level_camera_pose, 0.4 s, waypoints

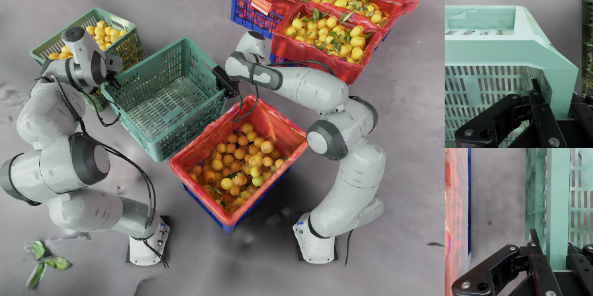R -5 879 736, -39 92 -9, -68 -22 69, 17. L -476 801 733, -5 96 26, -68 -23 70, 16. Camera 1163, 0 89 46, 100 0 0
R499720434461592491432478569017 L381700433495596526432477570016

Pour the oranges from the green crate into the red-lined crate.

R498721435470594482430491571000 L380715435505599515431492572000
